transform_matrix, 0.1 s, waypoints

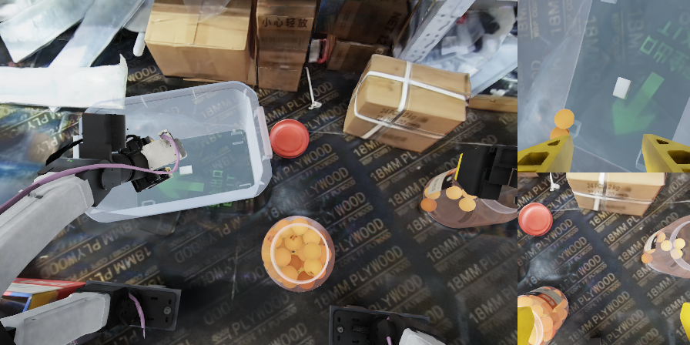R 276 -322 481, 45 -2 -89, -2 -100 1, 94. L 322 252 213, 42 -18 -89, -80 -54 -27, 46. Camera 142 0 844, 26 3 -96, 10 -100 0
right matrix: 0.891 -0.021 0.453 0.276 -0.016 -1.000 -0.016 -0.322 0.454 0.007 -0.891 0.481; gripper: 0.094
left matrix: 0.431 -0.801 0.416 0.322 -0.825 -0.537 -0.177 0.252 0.365 -0.267 -0.892 0.213; gripper: 0.046

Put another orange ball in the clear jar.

right matrix: 0.891 -0.021 0.454 0.276 -0.015 -1.000 -0.016 -0.322 0.454 0.008 -0.891 0.481
left matrix: 0.453 -0.759 0.468 0.341 -0.824 -0.556 -0.104 0.292 0.339 -0.339 -0.878 0.193
